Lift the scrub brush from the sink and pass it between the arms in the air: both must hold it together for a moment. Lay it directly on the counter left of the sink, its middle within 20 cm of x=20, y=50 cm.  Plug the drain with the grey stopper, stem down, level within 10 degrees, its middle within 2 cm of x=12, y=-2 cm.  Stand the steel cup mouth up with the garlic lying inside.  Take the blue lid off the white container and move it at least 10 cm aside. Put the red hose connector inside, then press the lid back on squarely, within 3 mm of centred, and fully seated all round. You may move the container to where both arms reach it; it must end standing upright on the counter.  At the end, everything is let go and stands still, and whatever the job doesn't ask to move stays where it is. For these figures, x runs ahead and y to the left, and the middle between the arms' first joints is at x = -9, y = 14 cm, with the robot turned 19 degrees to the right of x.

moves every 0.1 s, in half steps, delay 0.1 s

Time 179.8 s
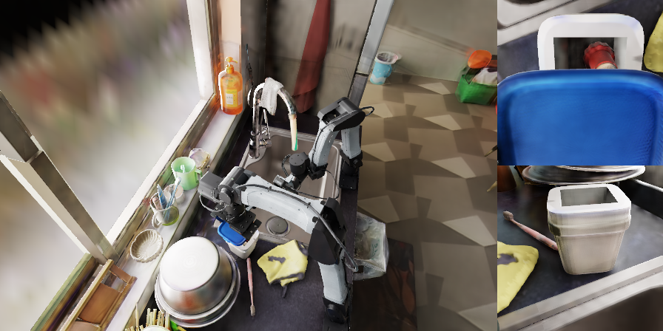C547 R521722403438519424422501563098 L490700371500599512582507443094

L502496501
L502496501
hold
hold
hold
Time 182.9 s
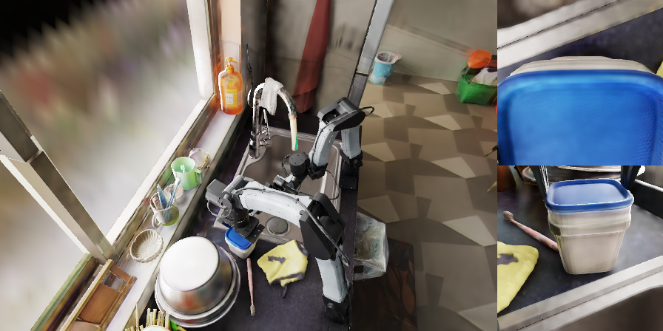C547 R521722403438519424422501563098 L494717377507599508581499442094

L500480496
L503488495
L503490495
L500490496
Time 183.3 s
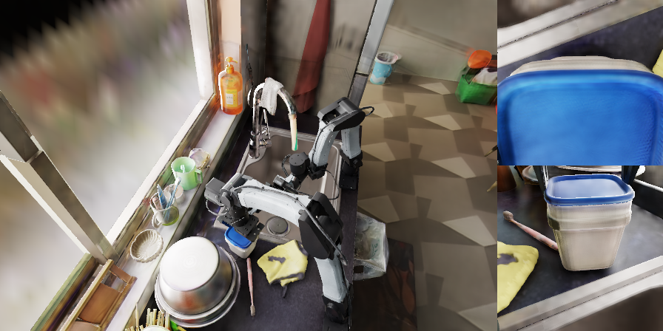C547 R521722403438519424422501563098 L495716377508599507581498442094

L498490496
L497490498
L498490499
L500492500
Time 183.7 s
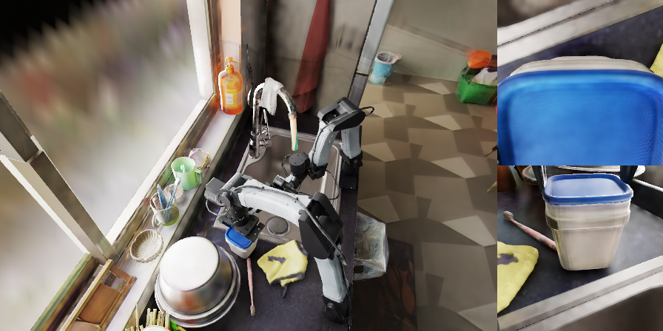C547 R521722403438519424422501563098 L495716377508599507582498443094

L500494500
L500494500
L500494500
L500494500
L500494500
L500494500
L500494500
L500494500
L500496500
hold
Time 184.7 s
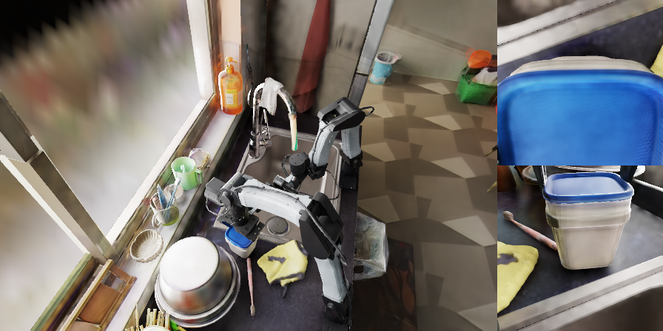C547 R521722403438519424422501563098 L495715377508599508582498443094

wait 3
L500508500
L500514500
L500518500
L500524500
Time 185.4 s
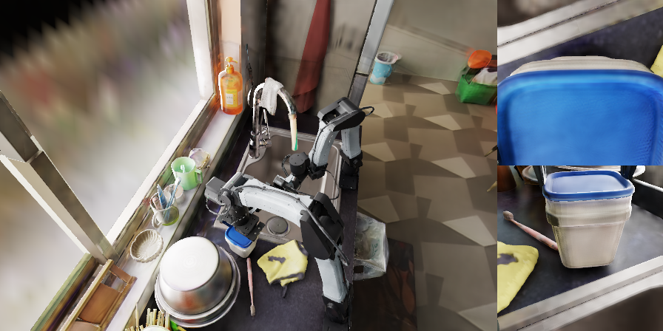C547 R521722403438519424422501563098 L495716377507599508582498443094

L500522500
L500516500
L499512502501500503514
L500512500502500501506
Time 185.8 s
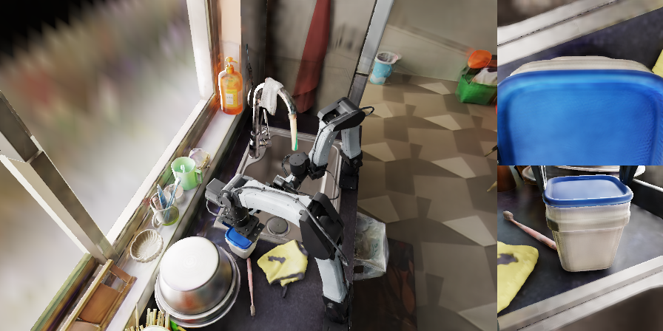C547 R521722403438519424422501563098 L495717377507599508582499443094

L500510500500500500505
L498512499
L500518500
L501518498
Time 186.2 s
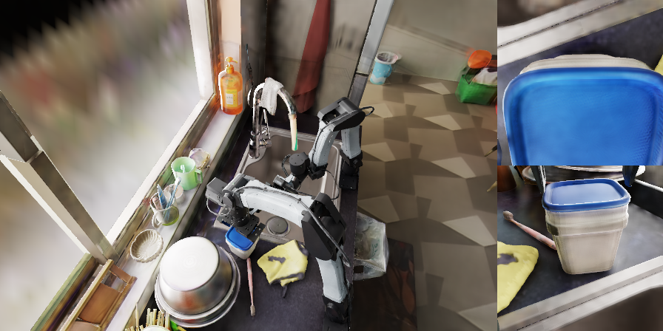C547 R521722403438519424422501563098 L495716377505599509582501443098

L501496498
L502474497498500499500
L498450489502500504500
L496432481505500508500
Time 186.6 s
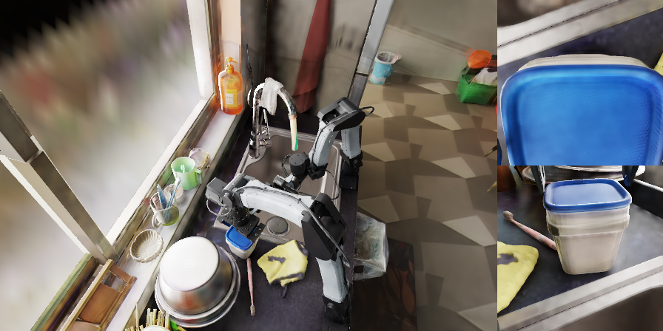C547 R521722403438519424422501563098 L494714377505599509582501443098

L493416467510500514500
L490402456515500521500
L494422465513502517500
L500452481508504510500
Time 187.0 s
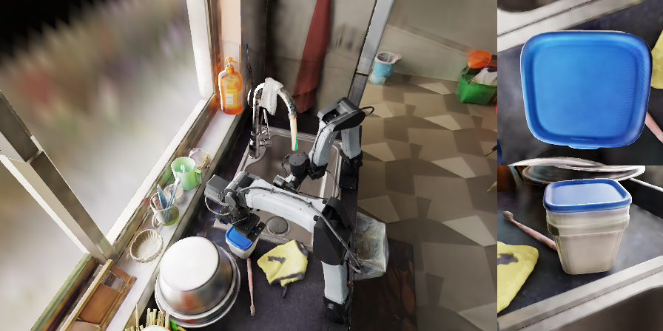C547 R521722403438519424422501563098 L493702371495599515583513445098

L503484495
hold
hold
hold
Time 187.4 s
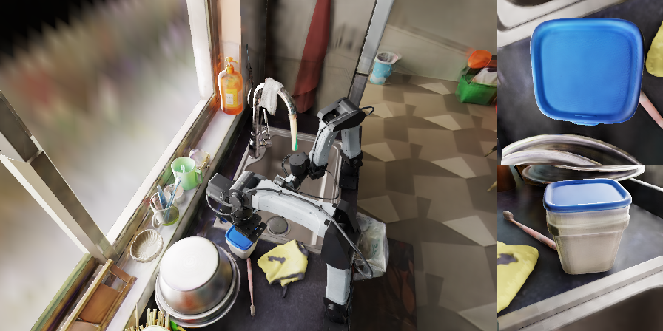C547 R521722403438519424422501563098 L493701371495599515582513444098

hold
hold
L498498503
hold
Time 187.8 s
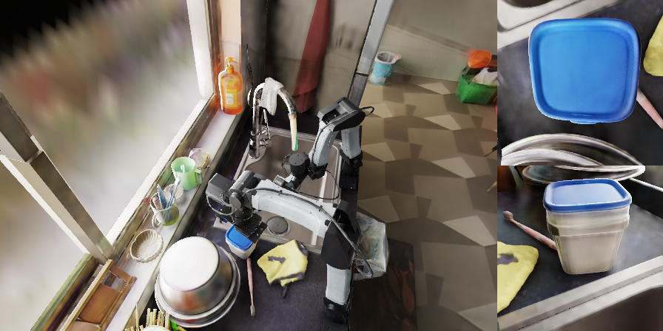C547 R521722403438519424422501563098 L493700371495599516581513443098

hold
L499504502
hold
hold
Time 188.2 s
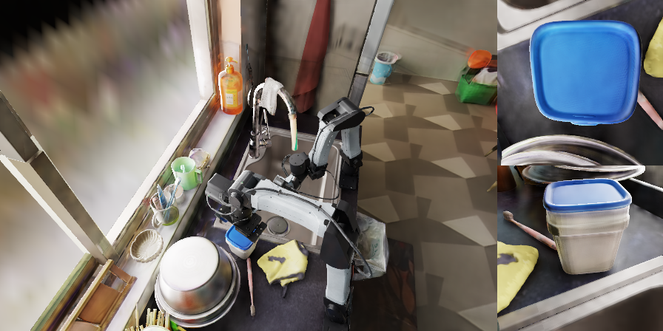C547 R521722403438519424422501563098 L493701371496599516581513443098

hold
hold
hold
hold
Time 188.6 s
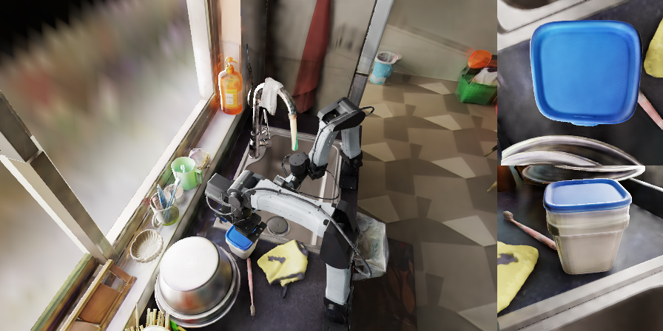C547 R521722403438519424422501563098 L493701371496599516581513443098

hold
hold
hold
hold
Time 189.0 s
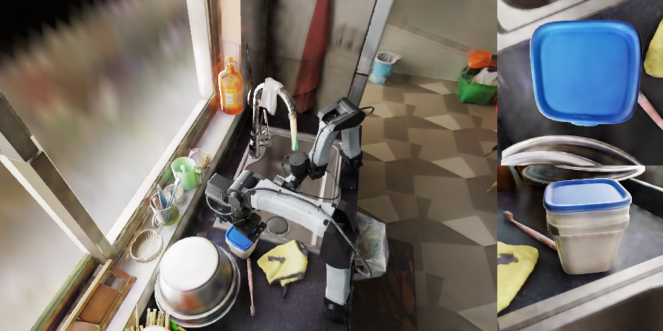C547 R521722403438519424422501563098 L493701371496599516581513443098

hold
hold
hold
hold
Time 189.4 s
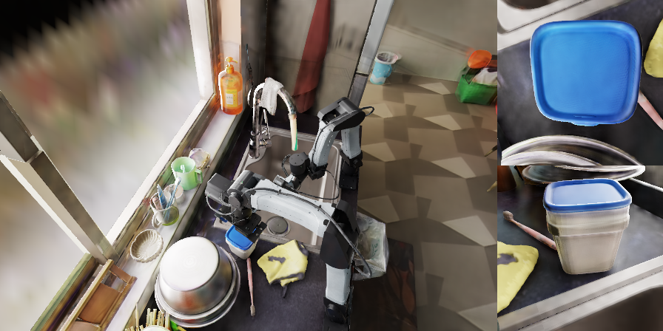C547 R521722403438519424422501563098 L493701371496599516581513443098

done
